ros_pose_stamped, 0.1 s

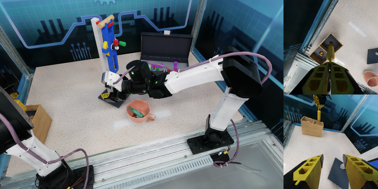R 255 100 211, 45 84 -31, 86 -31 40, 49. L 268 433 244, 15 8 -99, 55 -84 1, 4. Camera -225 73 694, 64 -17 -75, -26 -96 0
right_pose: {position: {x: 0.2553, y: 0.1003, z: 0.2110}, orientation: {x: -0.588, y: -0.558, z: -0.556, w: 0.185}}
right_gripper: {position: 0.0494}
left_pose: {position: {x: 0.2681, y: 0.4331, z: 0.2441}, orientation: {x: -0.954, y: -0.286, z: -0.085, w: 0.018}}
left_gripper: {position: 0.0040}

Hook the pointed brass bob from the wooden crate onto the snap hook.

right_pose: {position: {x: 0.2532, y: 0.1001, z: 0.1891}, orientation: {x: -0.586, y: -0.573, z: -0.544, w: 0.181}}
right_gripper: {position: 0.0499}
left_pose: {position: {x: 0.2646, y: 0.4306, z: 0.2543}, orientation: {x: -0.953, y: -0.285, z: -0.103, w: 0.015}}
left_gripper: {position: 0.0000}
